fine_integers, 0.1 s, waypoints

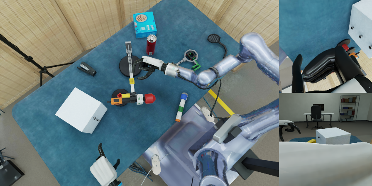R 486 73 224, 8 100 -3, 100 -8 0, 33, tips -24 92 116, -43 117 139, -30 76 72, -48 78 65, -63 79 55. L 294 403 131, 39 -59 -71, 90 10 42, 105, tips 16 66 138, 28 158 139, 28 79 84, 44 75 72, 59 76 62. Camera 242 261 920, 22 -19 -96, -65 -76 0
48607,7297,22372,-12956,-11898,-12557,3289,-2389,9244,11560,-4256,11689,13871,-3050,7628,7219,-4758,7808,6519,-6270,7936,5472,29378,40254,13097,17046,16344,-1686,10498,1650,6598,13848,2781,15847,13927,2848,7924,8367,4370,7461,7234,5893,7636,6189

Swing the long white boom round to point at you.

48667,9930,21009,-12913,-11896,-12510,2953,-2390,9242,11564,-4256,11693,13872,-3050,7628,7218,-4758,7808,6519,-6270,7936,5471,29403,40252,13181,17041,16347,-1690,10500,1650,6598,13848,2781,15849,13927,2847,7924,8366,4370,7461,7234,5893,7635,6189
